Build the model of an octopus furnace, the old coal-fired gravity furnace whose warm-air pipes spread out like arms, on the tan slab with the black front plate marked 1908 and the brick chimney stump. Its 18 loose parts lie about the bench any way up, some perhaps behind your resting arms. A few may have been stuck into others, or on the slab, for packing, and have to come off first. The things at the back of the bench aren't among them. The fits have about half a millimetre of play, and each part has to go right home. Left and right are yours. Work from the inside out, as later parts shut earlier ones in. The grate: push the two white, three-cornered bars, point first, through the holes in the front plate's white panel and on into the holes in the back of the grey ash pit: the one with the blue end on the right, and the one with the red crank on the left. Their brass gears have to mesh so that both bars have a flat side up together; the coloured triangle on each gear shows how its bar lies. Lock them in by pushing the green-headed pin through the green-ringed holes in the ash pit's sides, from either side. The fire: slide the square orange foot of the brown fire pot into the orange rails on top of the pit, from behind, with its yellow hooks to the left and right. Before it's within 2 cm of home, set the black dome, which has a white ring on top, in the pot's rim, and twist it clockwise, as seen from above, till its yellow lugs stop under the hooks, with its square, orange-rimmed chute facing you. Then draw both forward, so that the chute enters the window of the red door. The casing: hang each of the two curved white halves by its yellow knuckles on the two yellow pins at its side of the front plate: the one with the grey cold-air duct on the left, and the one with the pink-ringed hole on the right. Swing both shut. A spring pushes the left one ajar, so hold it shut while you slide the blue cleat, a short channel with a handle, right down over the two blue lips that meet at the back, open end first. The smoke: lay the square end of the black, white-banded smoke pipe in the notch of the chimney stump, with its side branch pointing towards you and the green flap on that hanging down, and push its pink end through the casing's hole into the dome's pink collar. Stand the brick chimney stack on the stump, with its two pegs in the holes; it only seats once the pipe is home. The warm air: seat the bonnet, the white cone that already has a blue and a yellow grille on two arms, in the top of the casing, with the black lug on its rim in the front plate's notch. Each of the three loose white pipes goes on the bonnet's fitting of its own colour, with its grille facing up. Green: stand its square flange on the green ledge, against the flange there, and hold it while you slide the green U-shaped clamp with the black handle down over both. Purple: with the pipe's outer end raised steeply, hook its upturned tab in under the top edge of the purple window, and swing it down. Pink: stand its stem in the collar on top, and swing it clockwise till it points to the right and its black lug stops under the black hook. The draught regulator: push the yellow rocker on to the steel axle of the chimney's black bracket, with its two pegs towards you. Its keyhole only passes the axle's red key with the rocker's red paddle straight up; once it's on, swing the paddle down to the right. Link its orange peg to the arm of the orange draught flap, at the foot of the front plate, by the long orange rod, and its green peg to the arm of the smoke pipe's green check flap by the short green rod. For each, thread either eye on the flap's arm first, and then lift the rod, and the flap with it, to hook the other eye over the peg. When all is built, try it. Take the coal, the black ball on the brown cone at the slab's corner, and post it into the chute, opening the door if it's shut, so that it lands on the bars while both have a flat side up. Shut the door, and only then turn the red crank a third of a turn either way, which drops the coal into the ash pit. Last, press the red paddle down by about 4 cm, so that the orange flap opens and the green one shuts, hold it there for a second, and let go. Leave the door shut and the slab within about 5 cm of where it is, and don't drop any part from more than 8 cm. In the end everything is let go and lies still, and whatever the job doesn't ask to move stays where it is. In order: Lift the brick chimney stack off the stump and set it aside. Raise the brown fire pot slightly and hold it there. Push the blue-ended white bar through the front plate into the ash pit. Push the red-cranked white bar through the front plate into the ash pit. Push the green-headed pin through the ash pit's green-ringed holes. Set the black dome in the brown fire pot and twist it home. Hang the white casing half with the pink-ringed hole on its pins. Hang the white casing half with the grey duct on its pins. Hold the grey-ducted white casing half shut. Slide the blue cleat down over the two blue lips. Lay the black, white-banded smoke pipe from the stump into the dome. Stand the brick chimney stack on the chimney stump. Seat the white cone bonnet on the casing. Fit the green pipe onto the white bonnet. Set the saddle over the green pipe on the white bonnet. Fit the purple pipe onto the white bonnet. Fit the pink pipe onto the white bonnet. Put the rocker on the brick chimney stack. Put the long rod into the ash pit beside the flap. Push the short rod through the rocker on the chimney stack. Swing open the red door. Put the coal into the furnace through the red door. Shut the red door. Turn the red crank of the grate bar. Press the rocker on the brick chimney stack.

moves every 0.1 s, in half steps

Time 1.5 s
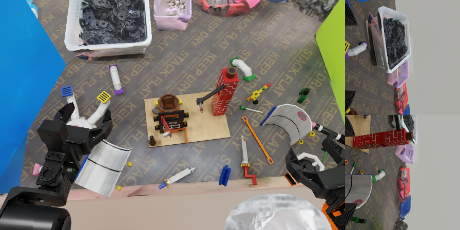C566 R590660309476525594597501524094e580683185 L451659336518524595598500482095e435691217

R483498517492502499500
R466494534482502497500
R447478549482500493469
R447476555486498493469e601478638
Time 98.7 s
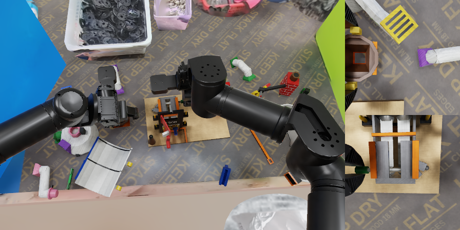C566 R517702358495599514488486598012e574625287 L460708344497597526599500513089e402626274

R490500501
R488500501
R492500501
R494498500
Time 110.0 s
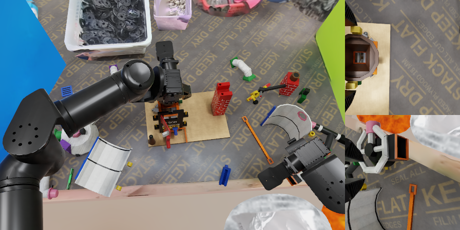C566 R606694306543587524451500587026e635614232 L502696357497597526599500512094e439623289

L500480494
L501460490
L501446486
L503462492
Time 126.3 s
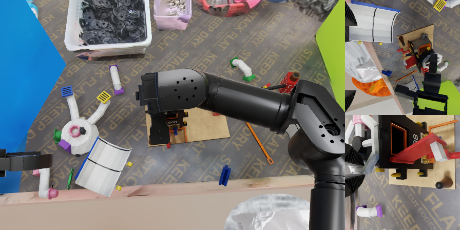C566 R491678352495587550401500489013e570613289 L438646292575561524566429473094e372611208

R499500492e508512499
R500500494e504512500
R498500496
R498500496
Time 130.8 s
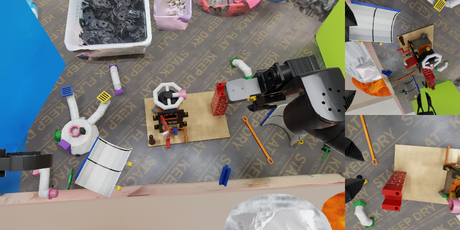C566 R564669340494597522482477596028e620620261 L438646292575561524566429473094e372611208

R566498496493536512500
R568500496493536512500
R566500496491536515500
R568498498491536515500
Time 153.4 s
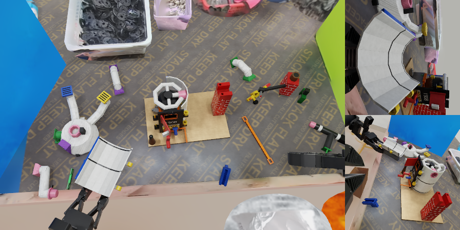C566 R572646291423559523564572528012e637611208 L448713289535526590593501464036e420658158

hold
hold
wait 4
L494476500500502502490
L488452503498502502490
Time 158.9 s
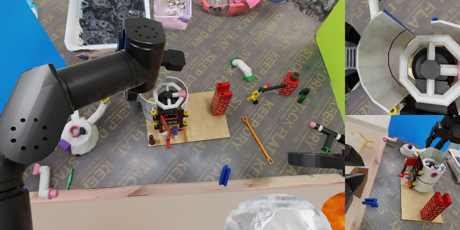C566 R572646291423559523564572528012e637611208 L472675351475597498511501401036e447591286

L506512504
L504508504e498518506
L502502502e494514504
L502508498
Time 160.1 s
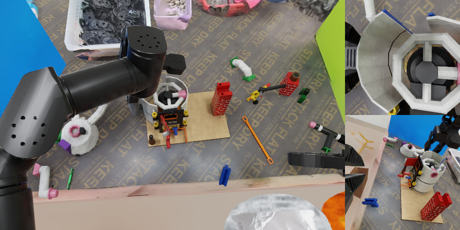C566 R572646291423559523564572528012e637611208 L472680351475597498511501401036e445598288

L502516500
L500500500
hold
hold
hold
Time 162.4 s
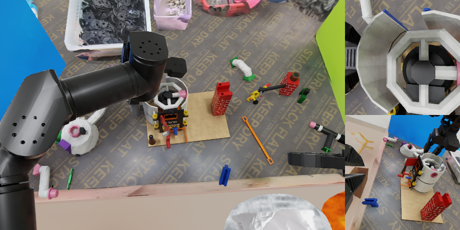C566 R572646291423559523564572528012e637611208 L473683352475597500507502400036e444601288

L509502509500516500490
L508502507500512500490
L511502509500516500490
L511502509500516500490
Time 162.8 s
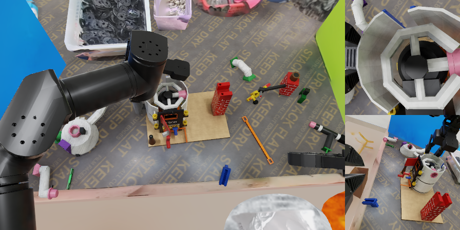C566 R572646291423559523564572528012e637611208 L475683354475597503496502400036e444601288

L511502509500516500490e492516502
L513502509500516500490e492518502
L512502507500514500490
L508502503500508500490
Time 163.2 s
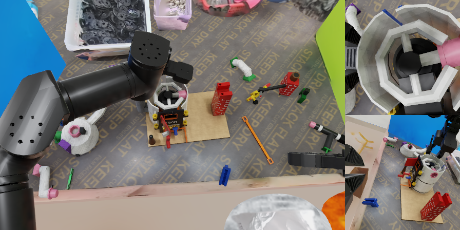C566 R572646291423559523564572528012e637611208 L477682356475597506485502401036e443603289

hold
hold
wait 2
L502502500500502500516
L502502500500502500516
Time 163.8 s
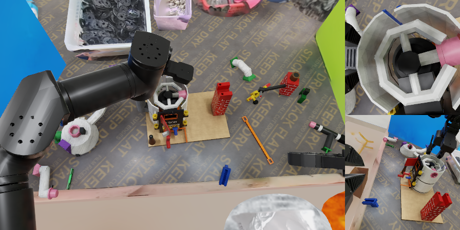C566 R572646291423559523564572528012e637611208 L478683356475597506484502401040e443603289

L500502500500500500515
L500500500500500500507
hold
hold
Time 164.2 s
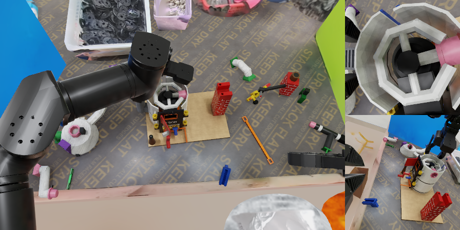C566 R572646291423559523564572528012e637611208 L478683356475597506484502401051e443603289

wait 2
L502490500
L506480500
L512458497
L516444497
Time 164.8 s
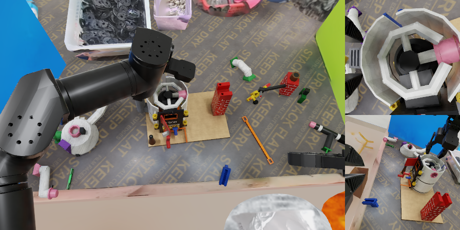C566 R572646291423559523564572528012e637611208 L478679356475597505484501401051e444601288

L512460499
L506486502e498502500
L500500500e496510502
hold
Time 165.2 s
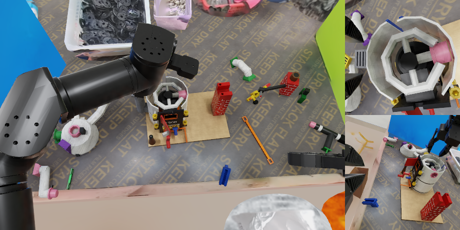C566 R572646291423559523564572528012e637611208 L480674356475597506484502401051e444600288

hold
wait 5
R496510502496502494500 L498500498504508500500
R492520504491506487500 L498502496508514498500
R483542511485508479500 L499502488512524497460
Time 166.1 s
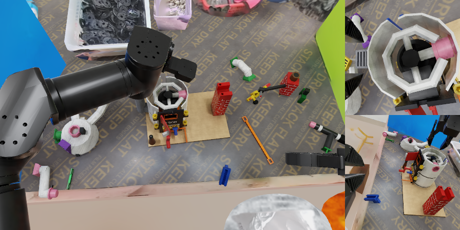C566 R572649292428566523570568522012e637611210 L479675355477597511478506403047e439599287

R475560514480510473500 L499504484516532497460
R478542507487504483500 L501502486510522497460
R478542505489504485500 L501504484508520498475
R477554515487510479500 L501504488512526497488
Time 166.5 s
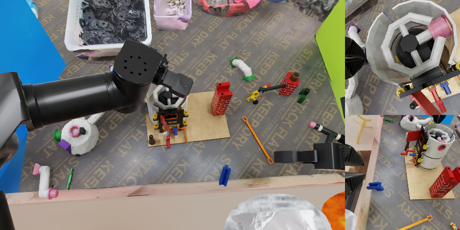C566 R569657295439576521579560512012e637611215 L479675354481596522464514408000e431597286

R470552508485506483500 L499504486510522499500
R472554508485506483521 L497506484510522499500e457508489
R473562512483508479521 L497506484514526497500e449510483
R472552506485504483516 L499508482510522497500
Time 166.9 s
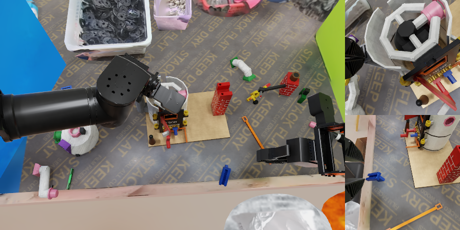C566 R564669298452586516588548501027e636615225 L478676352487593534450523417000e421598283

R474552508485506483506 L501508482510522499500
R475560512485510479500 L499506484512526497500
R470554506485506483500 L495508482508522498500
R472552506485506483500e480542557 L497506484510522499500
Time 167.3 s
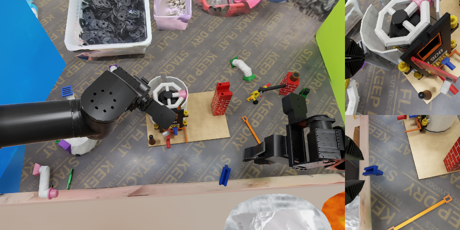C566 R559681300467594508594534490032e633620236 L478677349495590543437531429000e412598279

R473560512483508477500e472548566 L499506488514526499500
R473552510485506483500 L497508486510522499500
R477546509487506485500 L497506490502510500500
R483544511489508483500 L502502496
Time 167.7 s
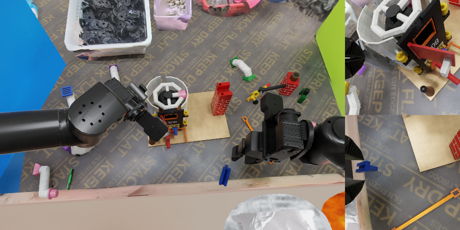C566 R555690302479598501596521483032e629627246 L477678347501588548429535438000e407599276

R480540507489506485500
R486534507489504489500
R492520504494502494500
R494516502496504492500e487492521
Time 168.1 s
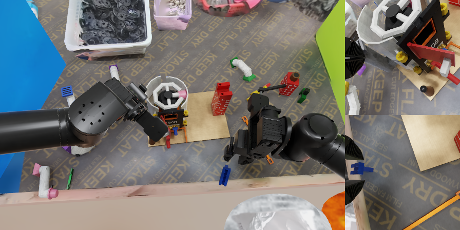C566 R552696304486599495597512479032e624631253 L477678347501588548429535438000e407599276

R496516504493504490500e486488525
R492514504493502490500
R496512504496504492500
R494512502496504492500
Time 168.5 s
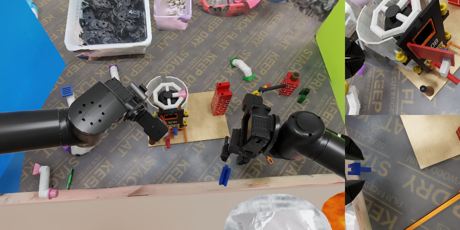C566 R551699304493599491597505476032e621630258 L478678347501588548429535438000e407599276

R496512504496502492500
R494510504496502494500e485486523
R496508504496502494500e487480521
R500504504
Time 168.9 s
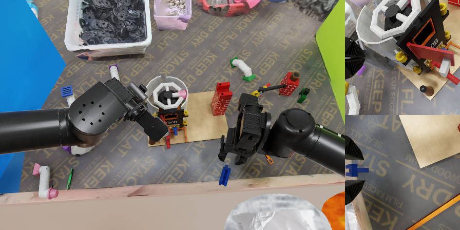C566 R550701305497599488597500474032e618629261 L478678347501588548429535438000e407599276

hold
hold
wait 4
L504500502
L510500503
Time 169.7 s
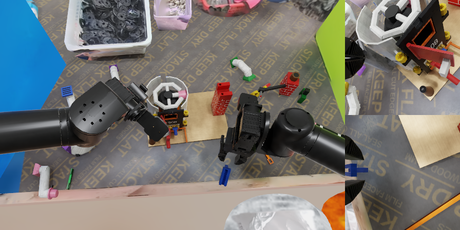C566 R550701305497599488597500474032e618629262 L478678347501588548429534438000e408598276

L510500503
L510500505
L512500507
L510500505
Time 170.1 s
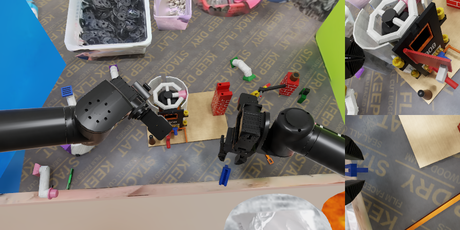C566 R550701305497599488597500474032e618629262 L480678348501588548429534438000e409599277

L510500505
L510500507
L512498507
L510498503
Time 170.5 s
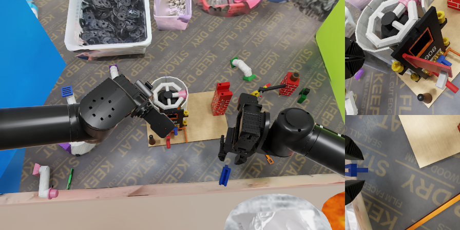C566 R550701305497599488597500474032e618629262 L481678349500588548429534438000e411599278

L506498500
L506498500
L506498500
L504498500
L500500500
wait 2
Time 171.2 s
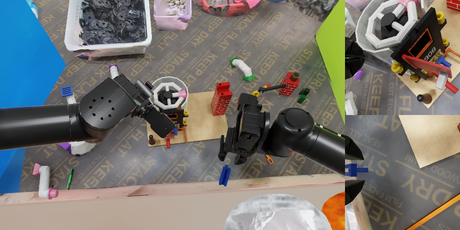C566 R550701305497599488597500474032e618629262 L481678350501588548429534438000e411599278

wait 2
R500506500 L502502500501504492500
R500512500 L504502502501508484500
R498520498 L504504502501512482500
R498526494 L504502502501512482500
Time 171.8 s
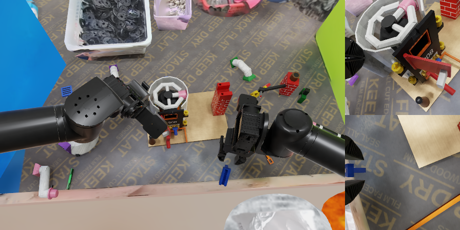C566 R550704305497599488597499474032e618629262 L482679350513587548429542443000e405602275

R498528494e498494502 L504502502501512480500
R500528494e498492504 L504502502501512480500
R502522498 L504502502499510482500
R500520498 L502502500499508484500
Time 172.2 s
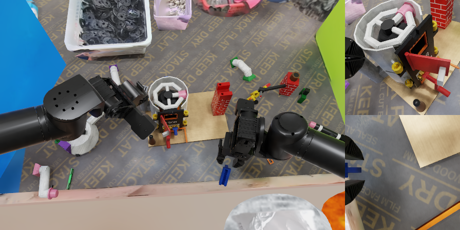C566 R550708304497599488597499474032e617629263 L483679350528584547431552449000e399605271

R498516498 L502502500499506488500
R500512496 L502500500500504494500
R500510498 L502500500498502494500
R500512498 L502502500498504492500
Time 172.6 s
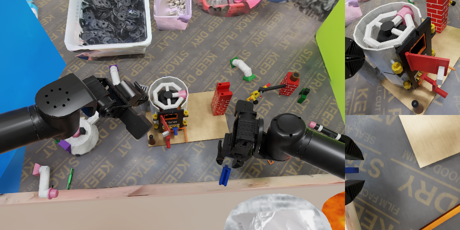C566 R550710304497599488597499474032e617629263 L483679350533582546432555450000e397607270

R500516496 L502502502499506490500
R498516496e498494504 L502502502499506490500
R498512498e498490504 L502500500499504492500
R500502500502500500468
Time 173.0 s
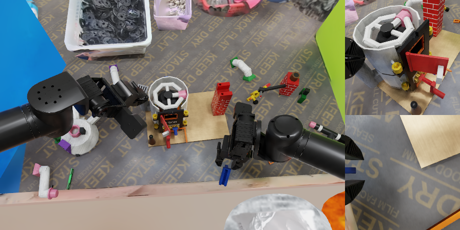C566 R550713303497599488597499475032e617629263 L483679350540580544434559453000e396608269

R500500500502500500468
R500500500500500500476
R500500500500500500491
R500500500500500500491
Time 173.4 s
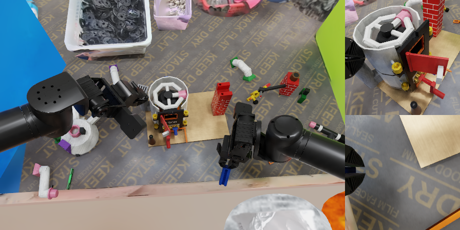C566 R550713304497599488597499474010e617628263 L483679350540580544434559453000e395608269

R500500500500500500491
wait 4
R498476504502498500491
R497452510
R486424535510496501491
R479410555518496501491
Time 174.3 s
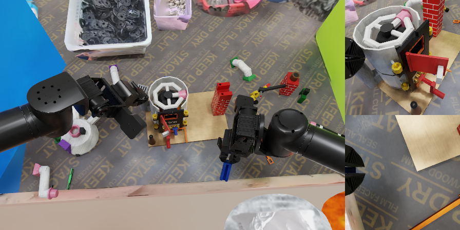C566 R549705306498599490597499475010e617626264 L483679350540580544434559453000e395608269

R470410572522494501491
R467416578524492500491
R463424584524490500491
R461428587526490500491
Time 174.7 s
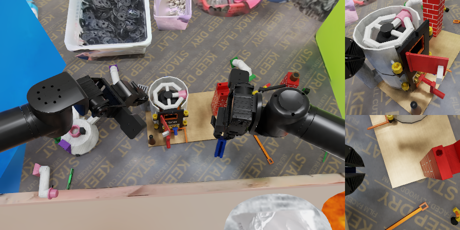C566 R543689321498600506598503481010e613620269 L483679350540580544434559453000e395608269

R459432589526492500491
R457434589528492500491
R453434587528490500491
R451434583526490500491e454460531
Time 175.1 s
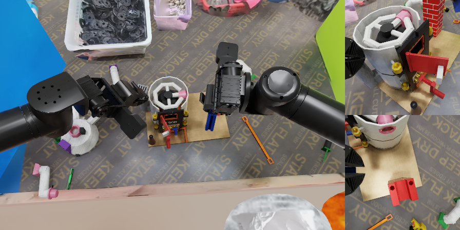C566 R533675340497596526599506490010e603615276 L483679350540580544434559453000e395608269

R447434581526490500491e452458529
R449434581528490498491
R445438578528490498491
R441436576528490498491
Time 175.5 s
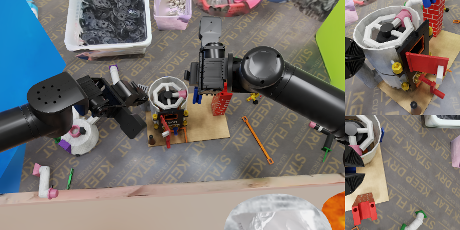C566 R522662356496589545600505499010e593608282 L483679350540580544434559453000e395608269

R434436572528490500491
R432438570528490500491
R436454560526490498491
R443468550522492499491
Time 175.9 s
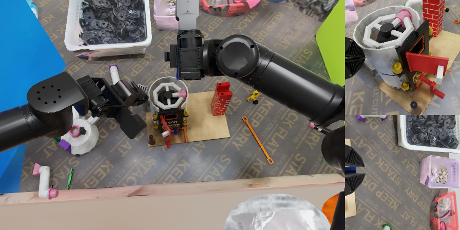C566 R509652369493579561600504507010e582604285 L483679350540580544434559453000e395608269

R452482539518494499491
R468488526512496499491
R477508515508496499491
R483520513508498499491
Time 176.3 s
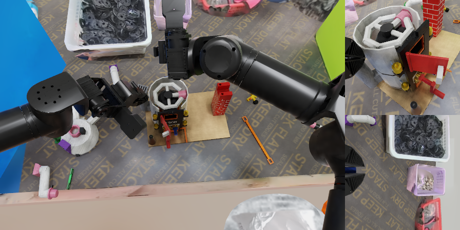C566 R503650374491574567599502511010e577604287 L483679350540580544434559453000e395608269

R484530507506498500491
R482526501
R486520501502498500491
R488516503
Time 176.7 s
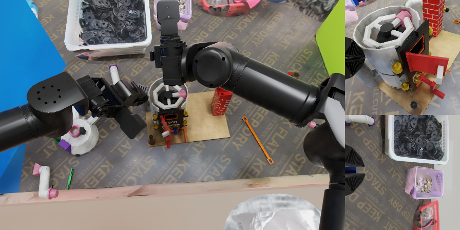C566 R500654376491571569599502512010e576607287 L483679350540580544434559453000e395608269

R492516502502498500491
R492514502
R492514501502498500491
R490514501e496518502
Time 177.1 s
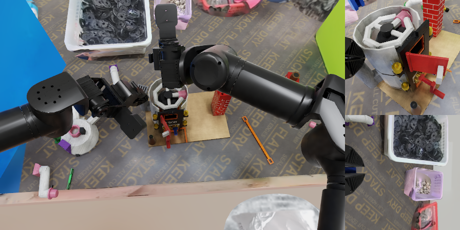C566 R499657377490570571599501513010e575608288 L483679350540580544434559453000e395608269

R492512501e496518502
R496506500
hold
hold
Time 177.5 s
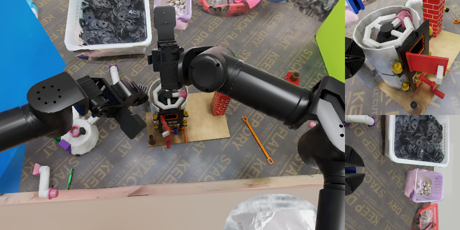C566 R498658377490570571599501513010e575610288 L483679350540580544434559453000e395608269

hold
R500506500
R500510498
R500514498
R500508498
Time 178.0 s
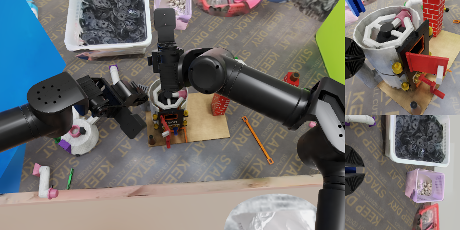C566 R498659377490570571599501513010e575611288 L483679350540580544434559453000e395608269

R500510498498500498491
R500512498
R500514498
R500512498
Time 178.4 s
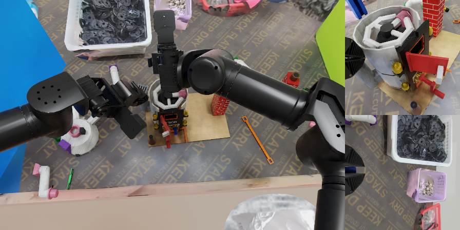C566 R499661376491571570599500513010e574612288 L483679350540580544434559453000e395608269

R500506498
hold
R500508498
R500512500
R500516498
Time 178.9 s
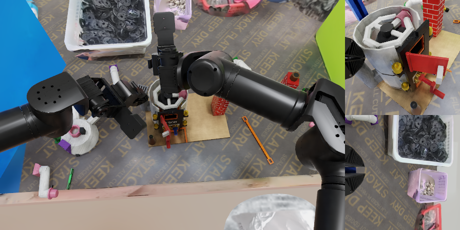C566 R498662376491571570599500513010e575612288 L483679350540580544434559453000e395608269

R500514498
R500516498
R500516500
R500516500
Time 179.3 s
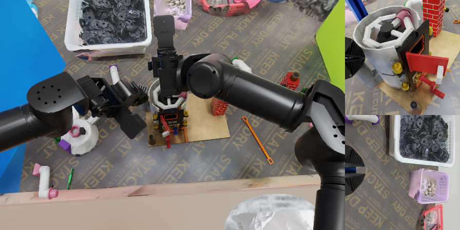C566 R498664376490571570599500513010e575613288 L483679350540580544434559453000e395608269

R502516500
R502518498
R502522498
R502526496
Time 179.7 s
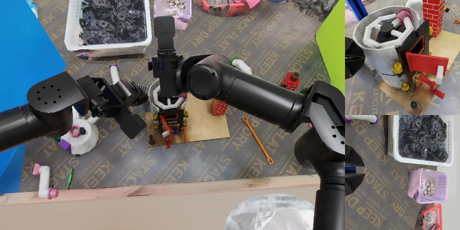C566 R498665377490570571599501513010e575614288 L483679350540580544434559453000e395608269

R502530496
R502532494
R502532494
R502528494
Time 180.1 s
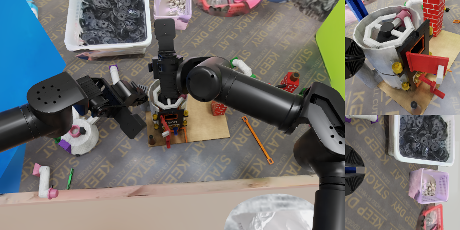C566 R498667377490570571599501513010e575615288 L483680350540580544434559453000e395608269

R500500500500500500490
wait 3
R502504496498500502491
R502504494496498504491
R502504494
